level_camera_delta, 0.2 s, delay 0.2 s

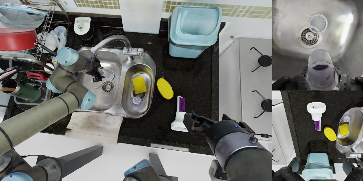R 179 460 38, 7 89 46, -99 0 16, 87. L -257 833 323, 19 97 15, -12 -13 98, 55. Camera 887, -6 97 24, 100 6 0

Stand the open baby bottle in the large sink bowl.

R500500500500500500501 L456610569498461514461
